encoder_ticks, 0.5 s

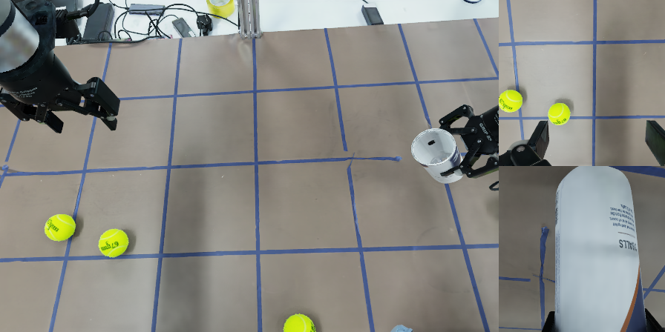R joints 56 -79 108 -94 -65 40, 476 -398 149, -10 57 -82, -98 -18 0, 73. L joints -87 -85 -93 -91 90 3, 467 261 359, 1 -1 -100, 0 -100 1, 87. Camera 187 -29 799, 41 5 -91, -2 -100 -6
2684,1150,3275,975,1306,2505,73,1054,1079,989,1018,3073,2079,87

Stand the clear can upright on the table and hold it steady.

2844,1235,3240,917,1498,2617,34,1054,1079,989,1018,3073,2079,87
